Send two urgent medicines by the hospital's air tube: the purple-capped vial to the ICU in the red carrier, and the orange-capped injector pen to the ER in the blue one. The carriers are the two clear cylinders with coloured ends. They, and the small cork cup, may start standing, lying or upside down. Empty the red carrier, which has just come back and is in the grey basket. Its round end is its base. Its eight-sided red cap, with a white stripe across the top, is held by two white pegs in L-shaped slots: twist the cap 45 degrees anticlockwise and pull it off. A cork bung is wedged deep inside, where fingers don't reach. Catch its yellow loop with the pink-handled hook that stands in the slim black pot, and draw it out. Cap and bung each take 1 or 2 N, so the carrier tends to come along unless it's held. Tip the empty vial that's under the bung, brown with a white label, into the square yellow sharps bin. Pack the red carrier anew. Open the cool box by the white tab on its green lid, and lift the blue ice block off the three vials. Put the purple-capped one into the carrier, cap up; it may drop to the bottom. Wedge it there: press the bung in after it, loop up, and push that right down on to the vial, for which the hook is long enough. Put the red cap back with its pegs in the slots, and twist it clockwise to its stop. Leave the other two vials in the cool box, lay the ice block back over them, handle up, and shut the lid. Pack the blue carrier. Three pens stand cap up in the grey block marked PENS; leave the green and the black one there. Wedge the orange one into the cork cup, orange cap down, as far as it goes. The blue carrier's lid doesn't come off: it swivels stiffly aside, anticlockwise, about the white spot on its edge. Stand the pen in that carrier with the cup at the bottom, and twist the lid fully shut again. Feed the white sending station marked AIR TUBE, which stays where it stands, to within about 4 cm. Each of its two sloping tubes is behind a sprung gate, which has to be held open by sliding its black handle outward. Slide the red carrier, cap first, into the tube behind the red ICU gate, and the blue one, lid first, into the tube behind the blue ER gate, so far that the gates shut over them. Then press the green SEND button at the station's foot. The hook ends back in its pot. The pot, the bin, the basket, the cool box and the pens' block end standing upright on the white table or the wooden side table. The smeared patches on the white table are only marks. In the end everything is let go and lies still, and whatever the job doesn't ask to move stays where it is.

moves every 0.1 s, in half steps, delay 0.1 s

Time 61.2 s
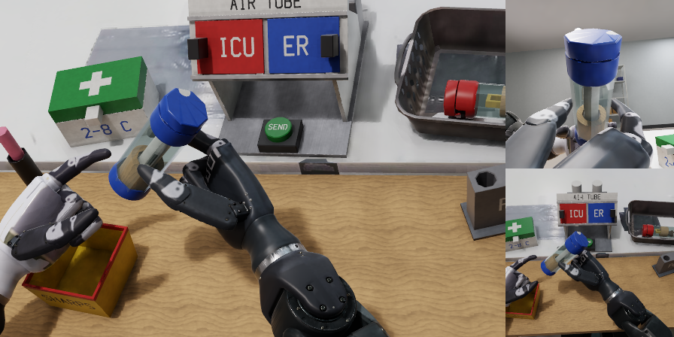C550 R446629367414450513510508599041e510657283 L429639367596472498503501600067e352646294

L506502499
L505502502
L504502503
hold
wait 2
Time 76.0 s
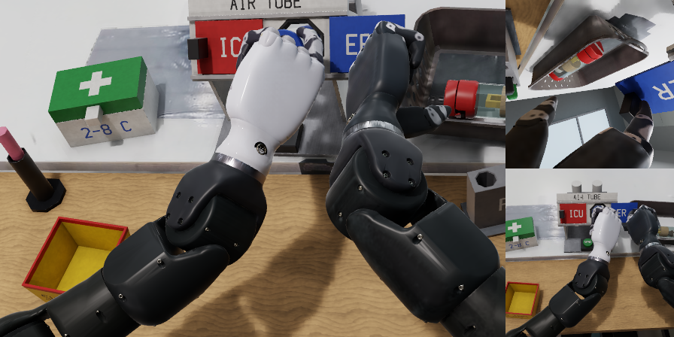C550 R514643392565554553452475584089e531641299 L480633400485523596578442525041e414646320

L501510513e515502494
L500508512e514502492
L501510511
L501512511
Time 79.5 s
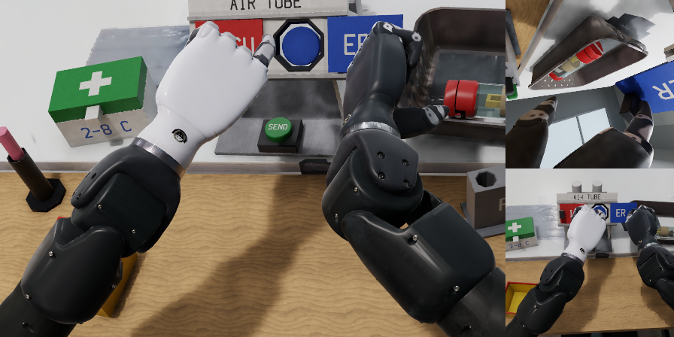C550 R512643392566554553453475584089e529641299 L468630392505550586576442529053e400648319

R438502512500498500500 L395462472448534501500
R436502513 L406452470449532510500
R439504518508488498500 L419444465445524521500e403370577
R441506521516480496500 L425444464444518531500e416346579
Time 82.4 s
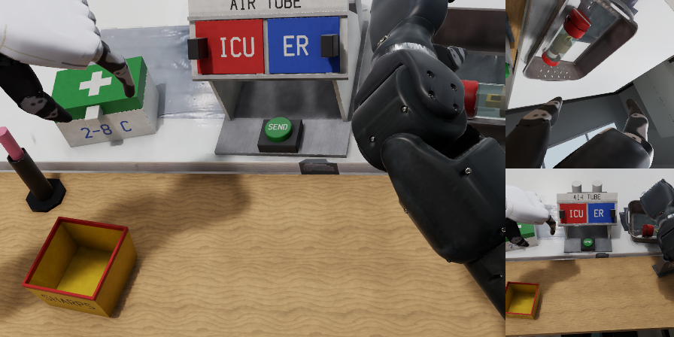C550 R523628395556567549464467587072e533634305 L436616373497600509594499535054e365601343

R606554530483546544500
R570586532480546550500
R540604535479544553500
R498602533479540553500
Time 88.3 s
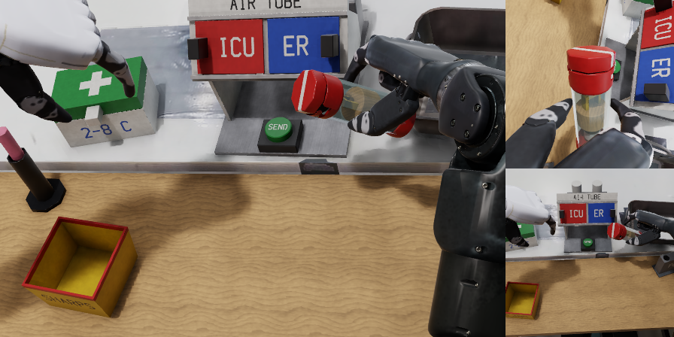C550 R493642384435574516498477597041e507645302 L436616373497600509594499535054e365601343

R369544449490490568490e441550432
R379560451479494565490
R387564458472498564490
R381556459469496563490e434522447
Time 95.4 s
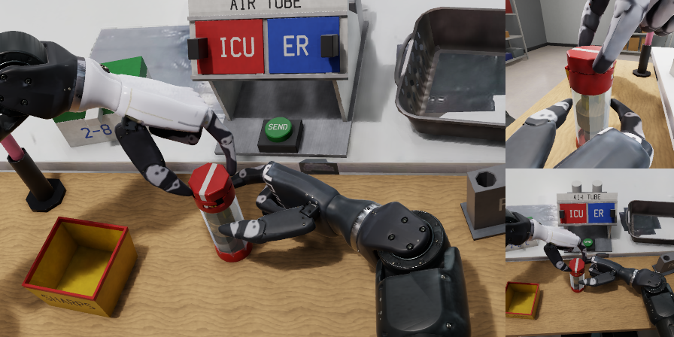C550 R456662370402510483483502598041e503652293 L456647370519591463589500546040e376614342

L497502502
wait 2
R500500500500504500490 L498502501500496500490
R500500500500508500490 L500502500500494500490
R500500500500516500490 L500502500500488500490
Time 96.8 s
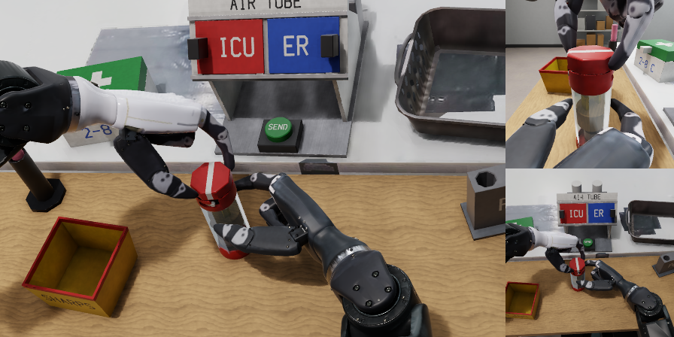C550 R456662371403512519520501598041e493660277 L457647371529591471571500571040e372619339

R496500493498514505490 L497502495500490500490
R495500496497508504490e506506485 L498496497e505518493
R496500497e518504492 L498490497e508516493
R504502495 L503486496
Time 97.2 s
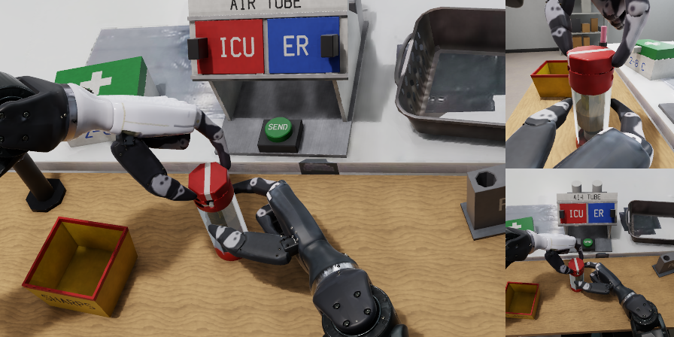C550 R455662371404510526526502597041e490661273 L456647370529592473568500574040e371620338

R506500499 L505480497
R507500501 L503478498
L503474501
L503478501
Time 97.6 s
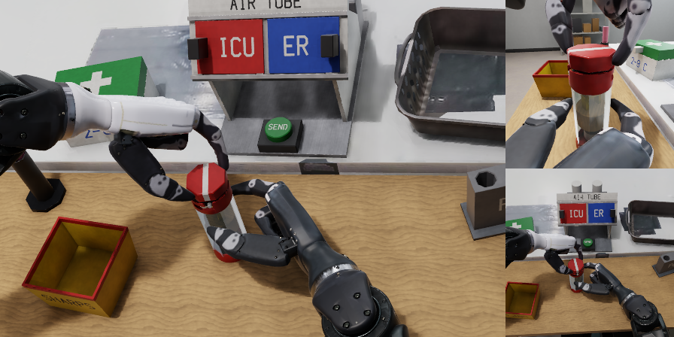C550 R455662370404510525525502597041e492661273 L456646370529591472567501574040e372621338

Re521502500 L504476500e510504501
Re522502502 L503476498e510504501
R505502502 L503482498
R504500503 L504492495
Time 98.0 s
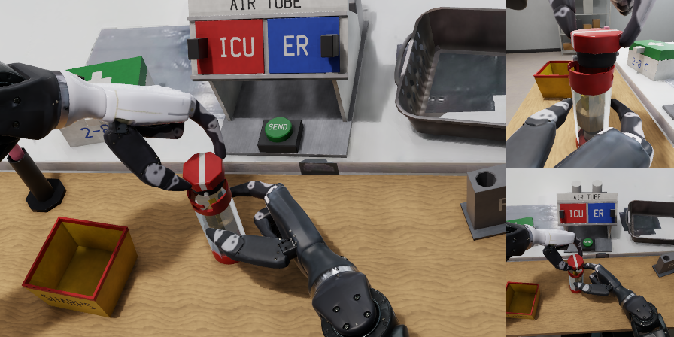C550 R455662370404510525525502597041e494661273 L456643371530592473567500574040e373621338

L503494496
L503494496
L503494496
L503494496
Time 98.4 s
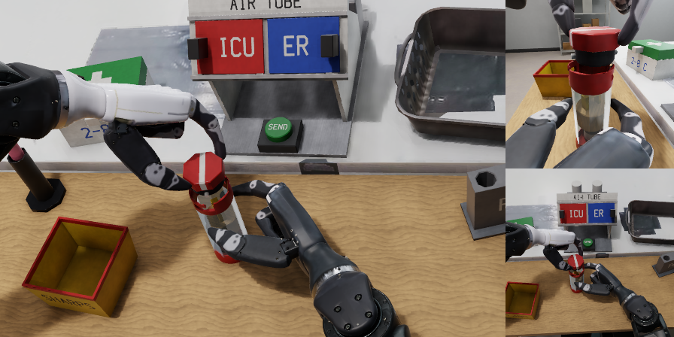C550 R455662370404510525525502597041e494661273 L456643370530591473567500574040e373621338

L502496499
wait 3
L497494506497500499490
L494490515
L481484536497500499490
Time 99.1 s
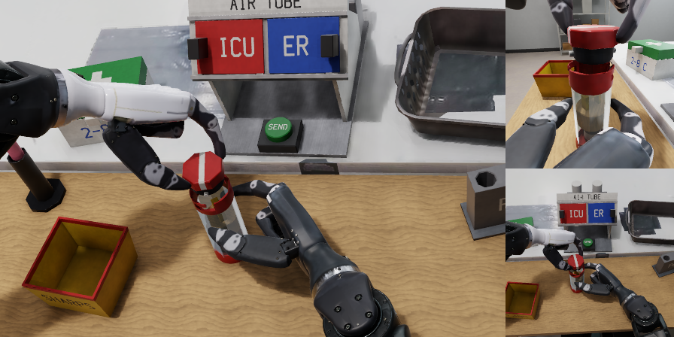C550 R455662370404510525526502597041e495661273 L456642371530591471567501574040e373621338

L470484553495500498490
L456506561496494497490
L452528557498492497490
L462534539498494497490
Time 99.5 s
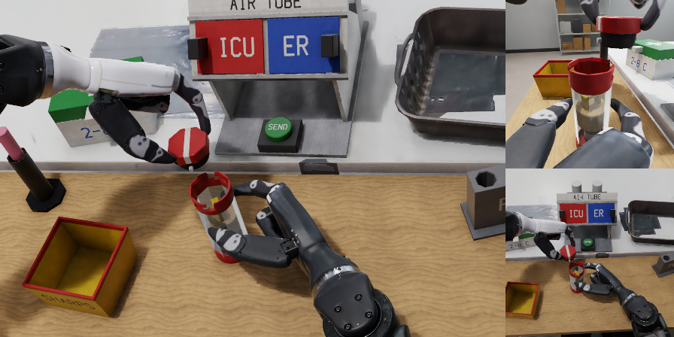C550 R455662370404510525526502597041e495661273 L451641379531590469568501574040e372618339

L472552527499494498490
L480564522501494497490
L480576518
L489552509
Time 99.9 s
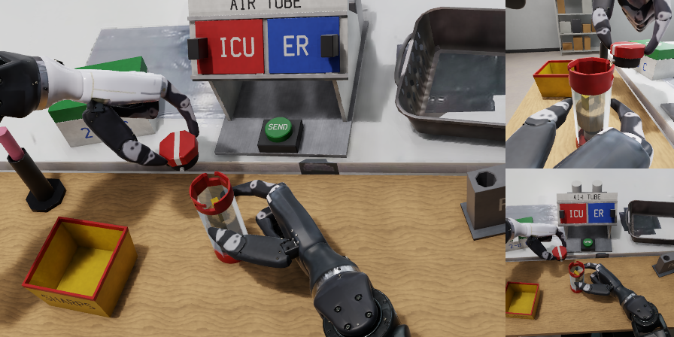C550 R455662370404510525526502597041e495661273 L446650385534589471565500576040e371621337

L499544507499496498490
L506542510
L505544509
L503540505
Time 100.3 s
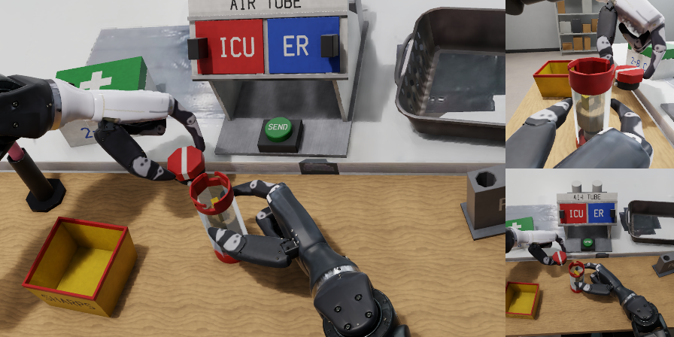C550 R455662370404510525526502597041e495661273 L445659387536589471564499577040e372625336

L504530507502498499490
L503522505
L502520503
L503518505
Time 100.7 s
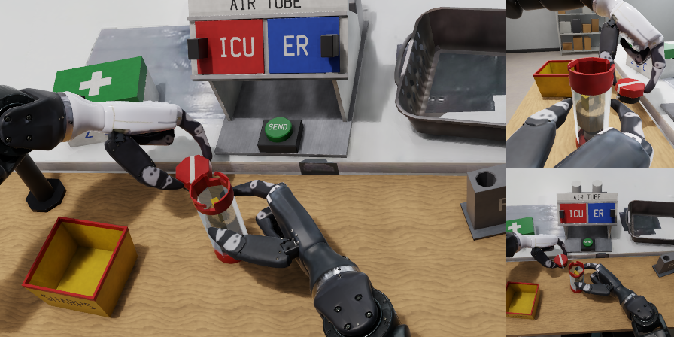C550 R455662370404510525526502597041e495661273 L446664388537589472563499578040e374627335

L505518504
L505516504501498502490
L505516504
L503510505
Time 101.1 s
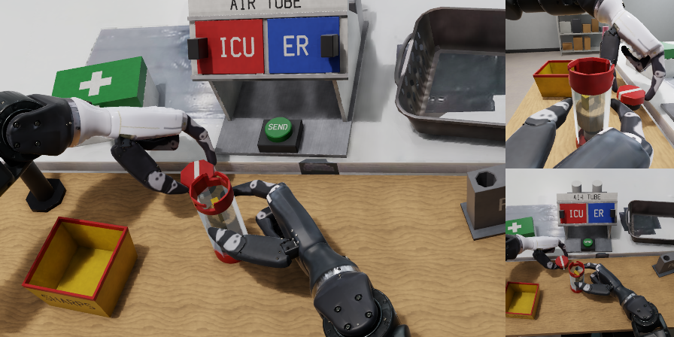C550 R455662370404510525526502597041e495661273 L447667389536589472563499578040e376627335

L502504503
L501500502
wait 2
L499508503
L498516501504500503490
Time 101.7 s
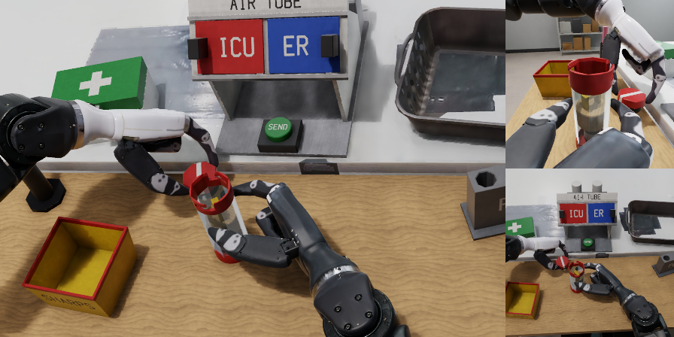C550 R455662370404510525526502597041e495661273 L447668389536589472562499578040e377628335

L499520498
L501520497502500503490
L499518498
L499518498
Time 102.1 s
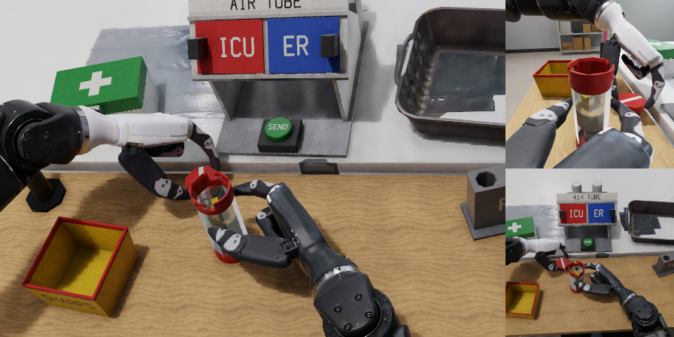C550 R455662370404510525526502597041e495661273 L447671390534590474562499578040e377629335

L499514498
L499512498
L500512500
L500510500501500502525
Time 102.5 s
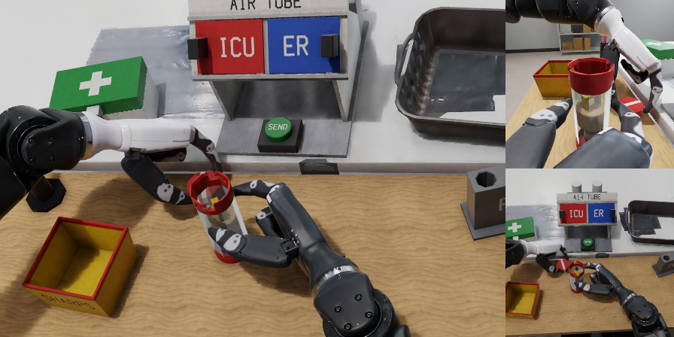C550 R455662370404510525526502597041e495661273 L447673390534590474562499578040e378629335

L501506497501500502525e496494505
L501504497500500500521e495492503
L497500499500500500506
L496496505
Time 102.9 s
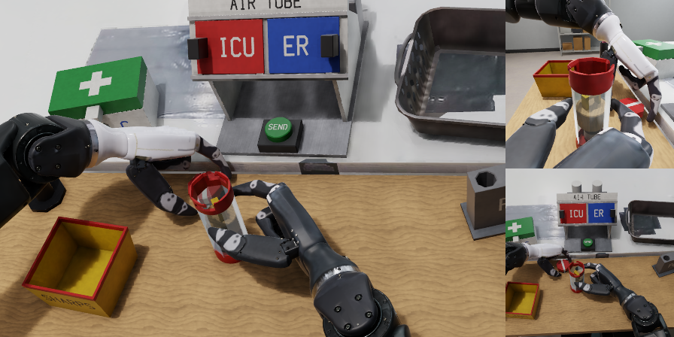C550 R455662370404510525526502597041e495661273 L447676388533591473563500578056e378629335

L497496504
hold
hold
hold
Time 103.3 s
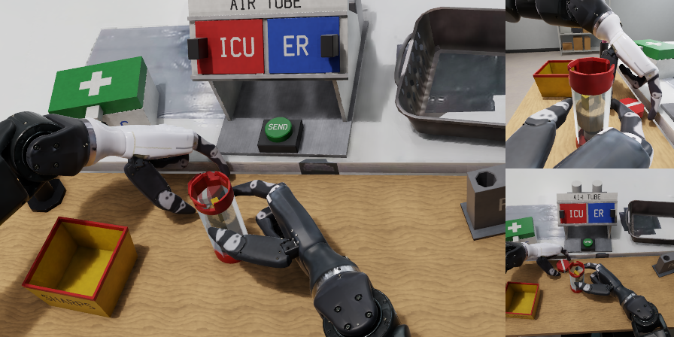C550 R455662370404510525526502597041e495661273 L447675389533591474562500578056e377629335

hold
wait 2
L497488502
L493474504
L478448510499498498482
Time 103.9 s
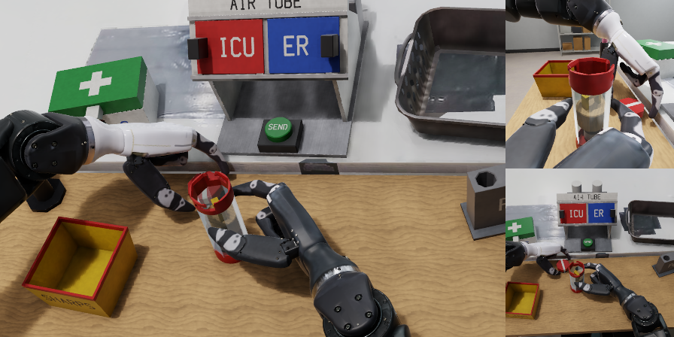C550 R455662370404510525526502597041e495661273 L447674389534590474562499578056e376628335

L466426517501496497482
L441410526504488491490
L426406527504484486500
L404412526501480481500
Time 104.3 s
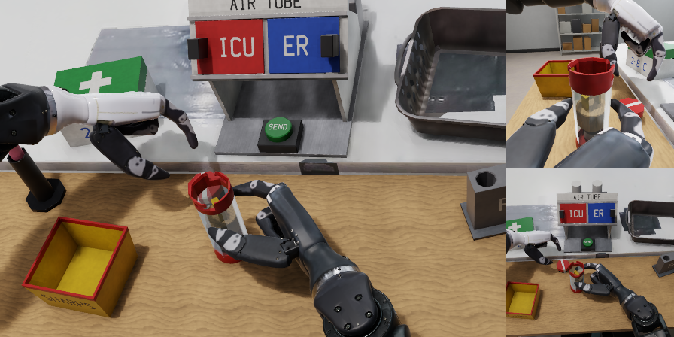C550 R455662370404510525526502597041e495661273 L440658392541588477558495581042e369623335

L397420521498476476500
L386430518492474470500
L383438517490472466500
L375456515485466460500
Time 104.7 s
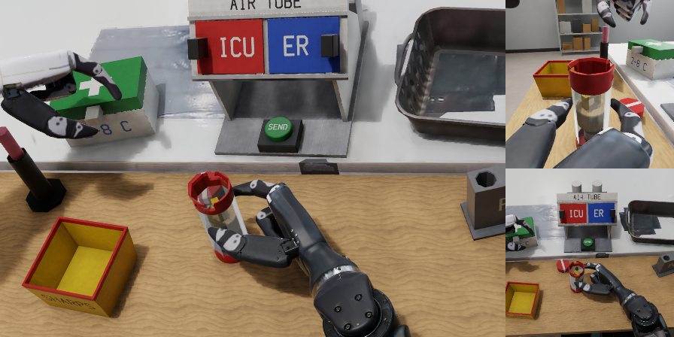C550 R455662370404510525526502597041e495661273 L422640397561577482543486589042e355620329

L370470509481462453500
L367506503477456451500
L368534501474452448500
L389570493476452454500
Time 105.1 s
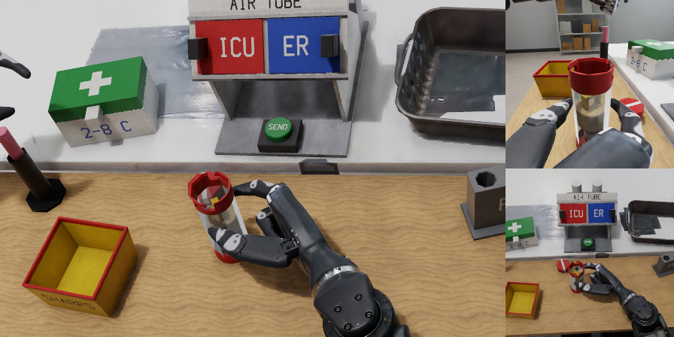C550 R455662370404510525526502597041e495661273 L399632399587549494514487598042e346622318

L407592490480452461500
L445586487485466474500
L470572487489478484500
L487536493495490491500
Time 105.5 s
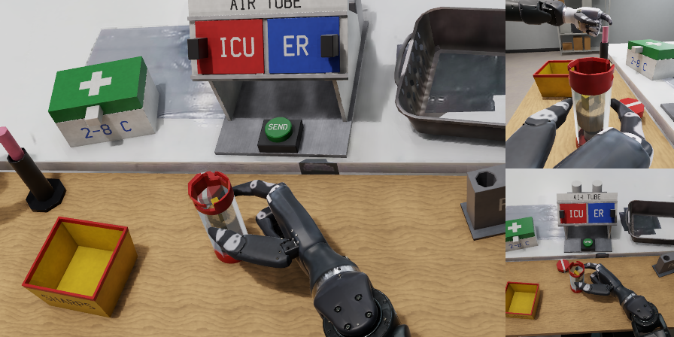C550 R455662370404510525526502597041e495661273 L383646399595529515484499599042e344632307

L498514497
L501504497
hold
hold
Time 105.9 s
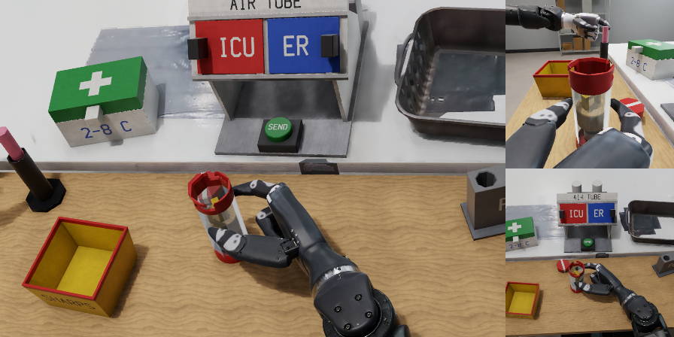C550 R455662370404510525526502597041e495661273 L382648399595526518482500598042e345634305

hold
L509504500
L517506502
L524508502
L524510502
L523510503
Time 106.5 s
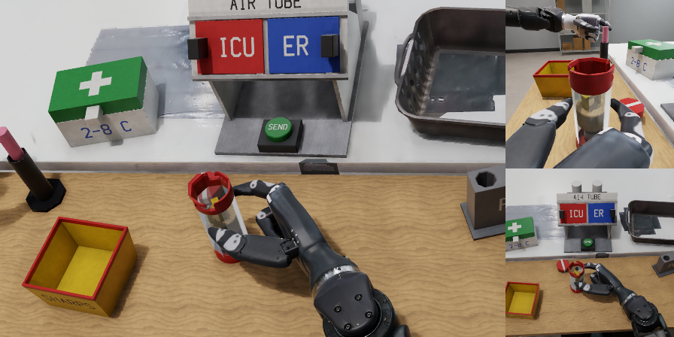C550 R455662370404510525526502597041e495661273 L385649399595525518481500598042e346635305

L520508503
L517506502
L517506502
L518508504
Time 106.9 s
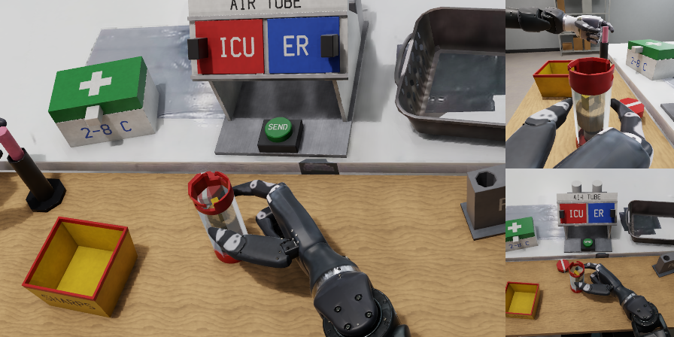C550 R455662370404510525526502597041e495661273 L388650399595525518481500598042e348636306

L517506502
L510504501501500502460
L504502500501500502460
L502502499499500503490
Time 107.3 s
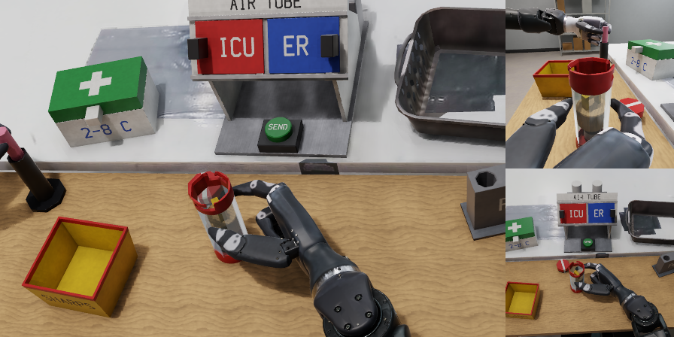C550 R455662370404510525526502597041e495661273 L390650400595525518481500598014e349637306

L502504499499500503489
L500504500499500503489
hold
hold
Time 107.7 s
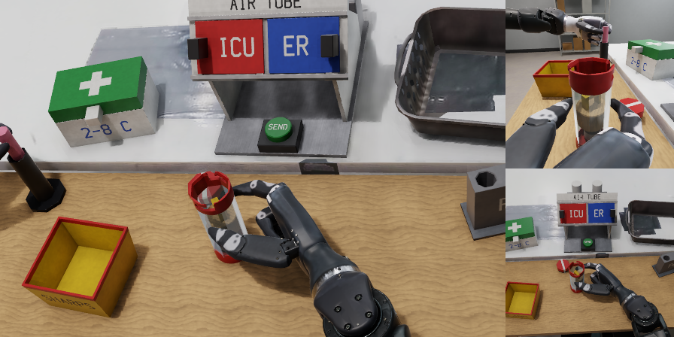C550 R455662370404510525526502597041e495661273 L390650400595525518481500598014e349637306

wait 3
L500496500
L501492502
L501478502
L500464504
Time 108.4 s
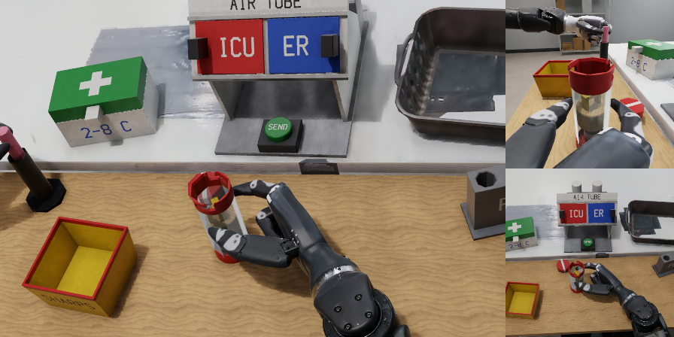C550 R455662370404510525526502597041e495661273 L391650400595526518481501598014e349637306

L498446505
L497436504
L497426504
L497422502
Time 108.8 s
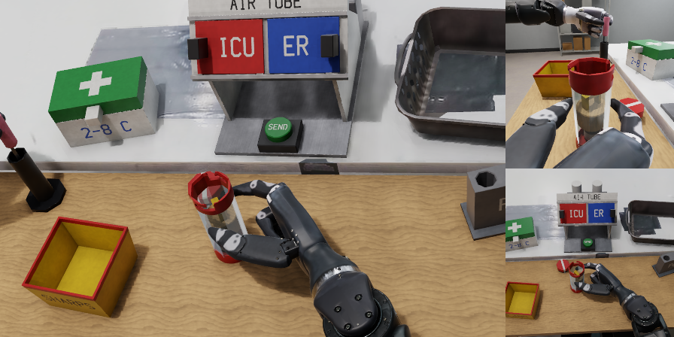C550 R455662370404510525526502597041e495661273 L391641400595527517482502598015e346633307

L498422501
L498422501
L499438503
L499450503
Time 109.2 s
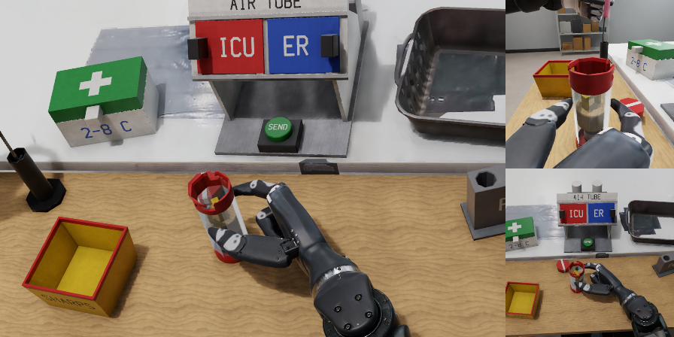C550 R455662370404510525526502597041e495661273 L391631400595527517482501598015e343630307

L498472501e486478503
L498482501e487482501
L498492501
L500492500
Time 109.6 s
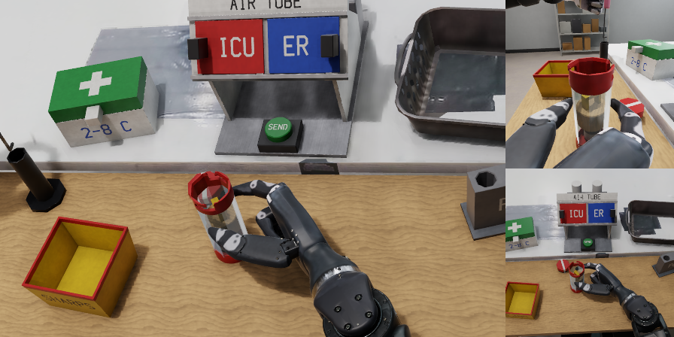C550 R455662370404510525526502597041e495661273 L391627400595527518481501598015e341626308

L500490500
L500490500
L498494501
L500496500
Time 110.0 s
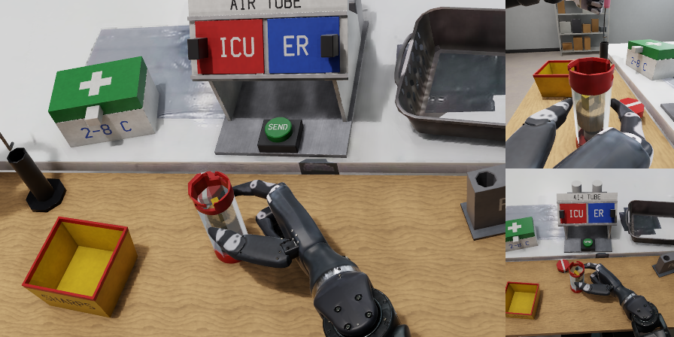C550 R455662370404510525526502597041e495661273 L391626400595527518481501598015e340626308

hold
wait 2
R500500500500492500490 L514496504503498494490
R500498500500486500490 L528494505504498486490
R503498501502474499490 L565486505506498474490
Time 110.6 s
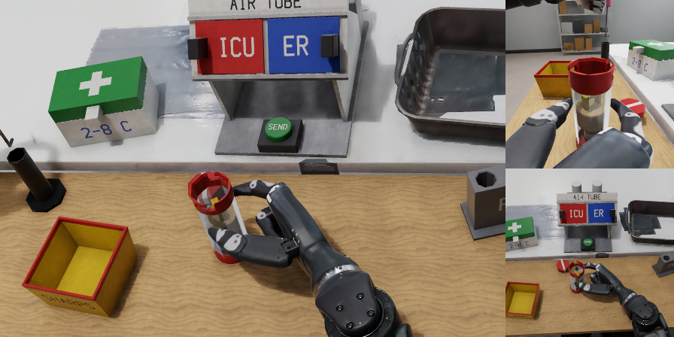C550 R455662370403509523523502597041e496661274 L391625401595524519480500598015e342627308

R504498503502464499490 L591480507510496465490
R508500507501470497490 L615468500511500462490e563548518
R510500510502478495490 L622464494510504465490e564540524
R507498508501490497490 L623456482509514475490
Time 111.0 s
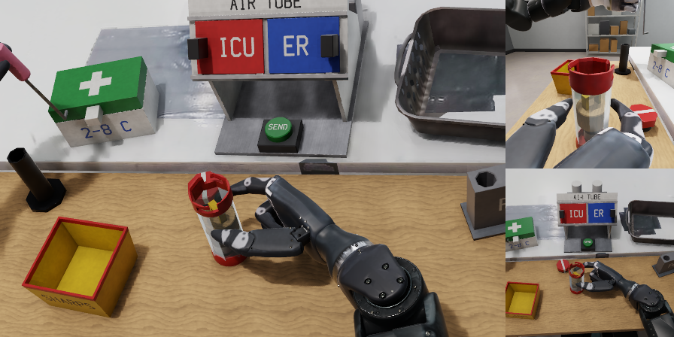C550 R455662369400508503504502600041e503659281 L407620402597502523477498597015e351636311

R504500507 L623448475506520478490
L616446463505528488490
Re509498504 L612446454504532495490e517476543
Re511498503 L605456437501542506490e494452547
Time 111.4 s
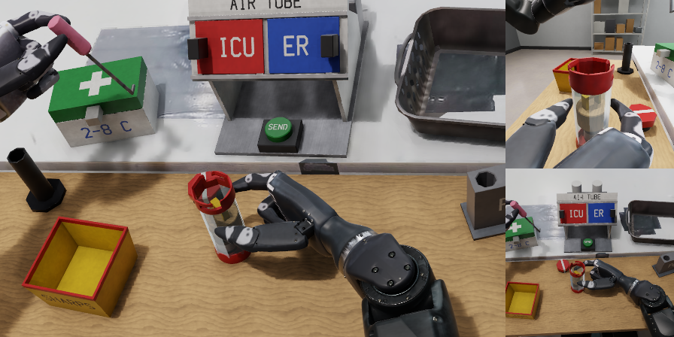C550 R455662370400509500501502600041e505658283 L429611397599489509490497599015e360638317

L596468430502548520490
L584490421503552530490
L578508418506554536490
L563536424508548539490e487426546
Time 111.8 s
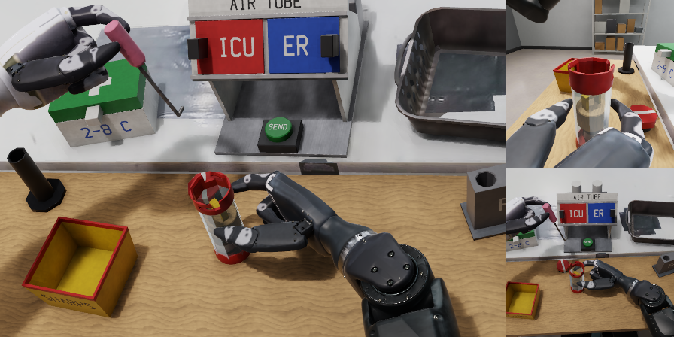C550 R455662370400509500500502600041e506657284 L447608382597502476524498597015e359629325

L549550436511540540490e489428543
L528546457509526529490
L518534474508516518490
L508518486505508509490e499480510
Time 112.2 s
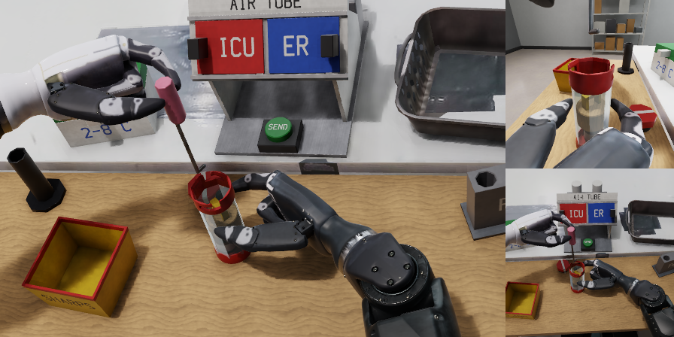C550 R455662370400509500500502600041e506657284 L456616371586524455546501589015e358619332

L503510494e497484506
hold
hold
hold
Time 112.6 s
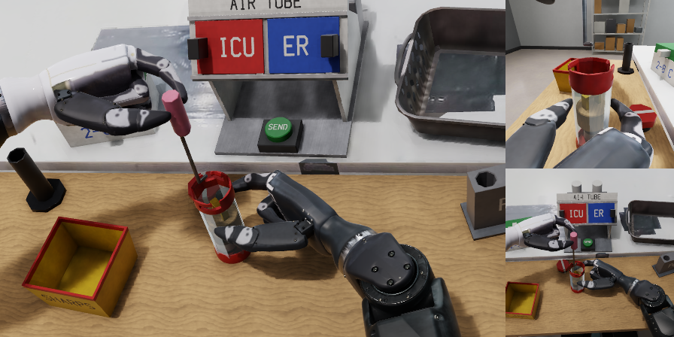C550 R455662370400509500500502600041e506657284 L457618369584527453548501588015e358617333

hold
L500510500
L499522498
L495538496
L492552493497500499490e491510489
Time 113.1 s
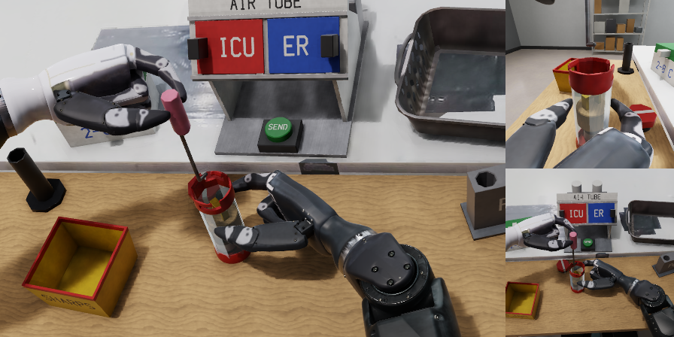C550 R455662370400509500500502600041e506657284 L456619370584527454548500588015e357617332

L491552489e491510489
L491548489
L493542495
L496542497
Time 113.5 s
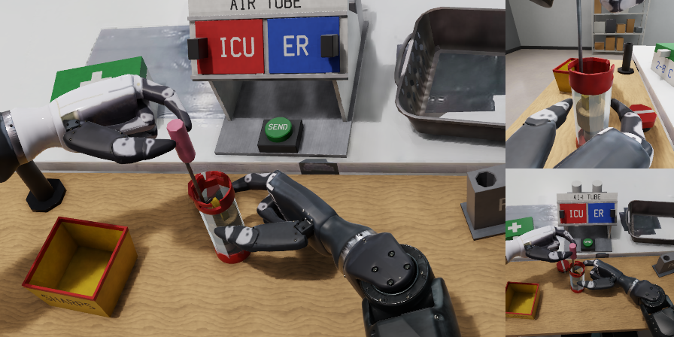C550 R455662370400509500500502600041e506657284 L455627368584526453549500587015e356619330

L499536498
L502530495
L505518497
L507512501
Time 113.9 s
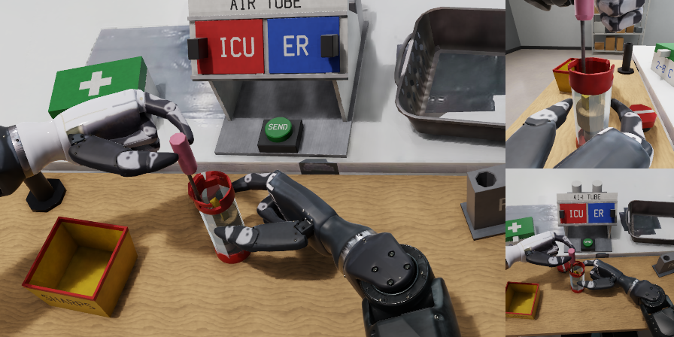C550 R455662370400509500500502600041e506657284 L454632369585526454548500588015e357622329

L512506505
L516504507
L517502506
L516502505
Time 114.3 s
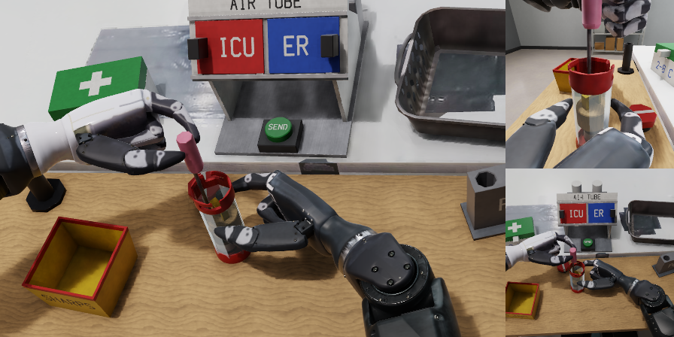C550 R455662370400509500500502600041e506657284 L456633371585526455547501588015e358622330

L508498498502504499490
L503490494505502497490
L499482489508502493490
L493474488509502491490
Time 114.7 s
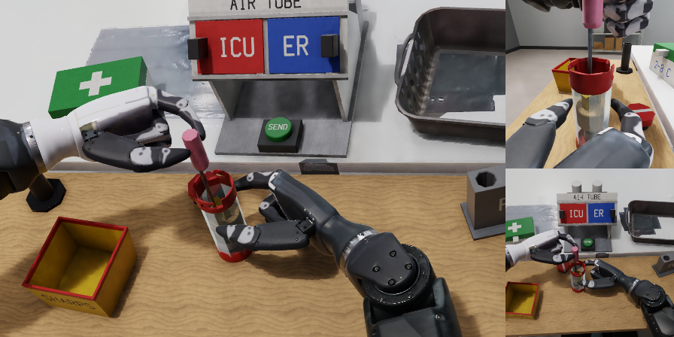C550 R456662370400509501501502600041e506657284 L457632370585526454548499588015e359622330

L487466489511500487490
L486458487513500486490
L486454487513500486490
L486454487513500486490
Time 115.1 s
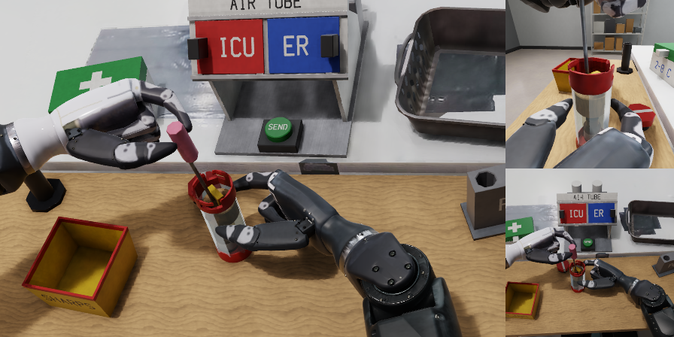C550 R456662370400509501501502600041e506657284 L455626368587522455548489587015e357623328

L489458488512500489490
L490462490510500490490
L493466492510500492490
L494470494508500493490
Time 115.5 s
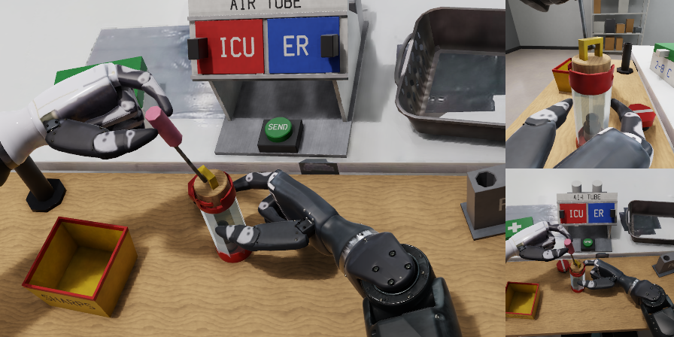C550 R456662370400509501501502600041e506657284 L453618366588518456547480586015e354622327

L494472494506500494490
L494474494504500495490
L495478496
L496484497503500496490
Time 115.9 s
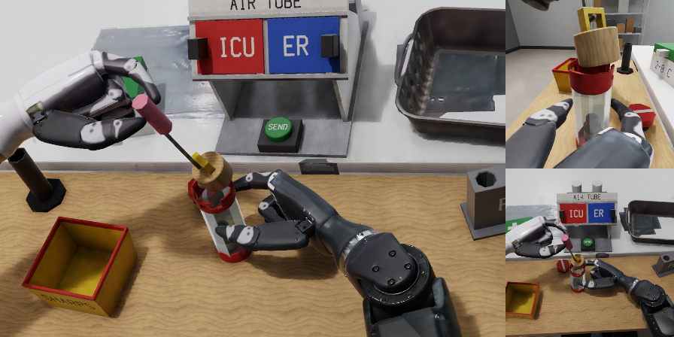C550 R456662370400509501501502600041e506657284 L452613365589517457546475585015e353621327

L499490498
L499496498
hold
hold
